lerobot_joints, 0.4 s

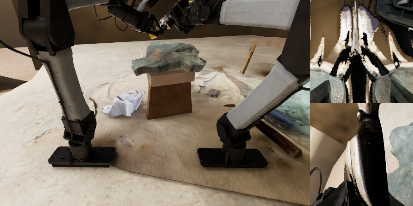R joints 28 62 63 -5 1 55, 339 -61 410, 89 45 -7, 21 -54 -81, 29. L joints -20 84 92 -44 39 22, 338 3 364, 39 -80 -46, -89 -45 4, 62. Camera -406 -11 425, 89 3 -46, 3 -100 -1
{"right_j1.pos": 27.5, "right_j2.pos": 62.0, "right_j3.pos": 63.0, "right_j4.pos": -4.9, "right_j5.pos": 1.0, "right_j6.pos": 54.5, "right_grip.pos": 30, "left_j1.pos": -19.6, "left_j2.pos": 84.4, "left_j3.pos": 92.4, "left_j4.pos": -43.7, "left_j5.pos": 38.5, "left_j6.pos": 21.8, "left_grip.pos": 63}

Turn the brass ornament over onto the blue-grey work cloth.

{"right_j1.pos": 27.6, "right_j2.pos": 62.0, "right_j3.pos": 63.3, "right_j4.pos": -5.3, "right_j5.pos": 1.4, "right_j6.pos": 54.3, "right_grip.pos": 0, "left_j1.pos": -19.7, "left_j2.pos": 84.4, "left_j3.pos": 92.9, "left_j4.pos": -44.5, "left_j5.pos": 38.4, "left_j6.pos": 21.9, "left_grip.pos": 89}
